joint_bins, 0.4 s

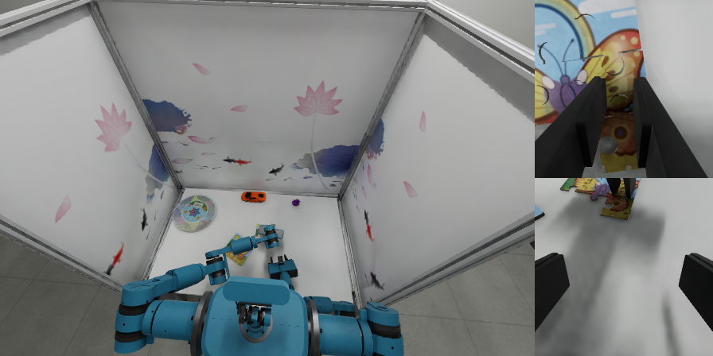R joints 115 -88 2 110 -24 -94 -109, 374 -73 59, 76 19 -63, 25 -97 1, 72. L joints -123 -115 158 -62 -4 86 -62, 537 -29 19, 35 -6 -93, -15 -99 0, 18. Camera -83 -29 1294, 65 4 -76, 8 -100 1

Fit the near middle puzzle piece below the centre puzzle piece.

128 128 128 128 128 128 128 255 127 127 127 127 127 131 128 207
